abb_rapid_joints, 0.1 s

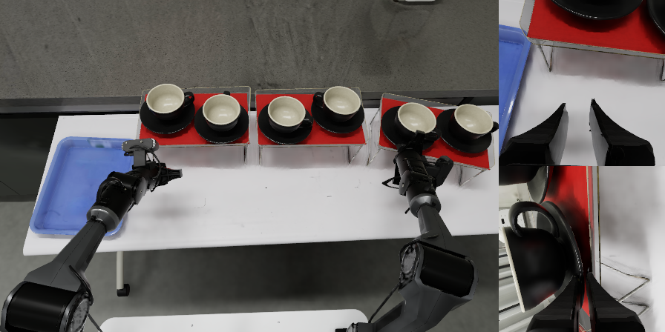R joints -21 105 -67 -1 -1 92, 480 -480 154, 79 -31 -53, -50 19 -85, 6. L joints -13 96 -65 3 28 -19, 422 197 151, 59 -9 -80, 2 -99 13, 22. Camera 1 0 936, 48 -5 -88, -4 -100 3
T_ROB_R: MoveAbsJ [-20.8,104.8,-67.4,-1.1,-1.1,92.4], vmax, fine, tool0;
T_ROB_R: g_MoveTo 6.3;
T_ROB_L: MoveAbsJ [-12.8,96.1,-65.2,3.0,27.9,-19.4], vmax, fine, tool0;
T_ROB_L: g_MoveTo 21.6;

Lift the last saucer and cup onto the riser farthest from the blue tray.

T_ROB_R: MoveAbsJ [-20.8,105.5,-67.2,-2.0,-1.1,93.6], vmax, fine, tool0;
T_ROB_R: g_MoveTo 19.6;
T_ROB_L: g_MoveTo 21.9;
